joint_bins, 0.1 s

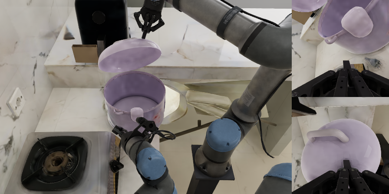R joints -133 -84 -87 -97 112 44, 303 -637 242, 29 25 -92, -96 1 -30, 0. L joints -132 -117 -113 15 72 64, 382 -332 11, 38 -75 -54, -73 12 -67, 0. Camera 279 197 761, 1 -69 -73, -100 -2 0

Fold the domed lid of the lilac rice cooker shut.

129 129 127 127 128 130 1 127 128 128 128 130 128 0
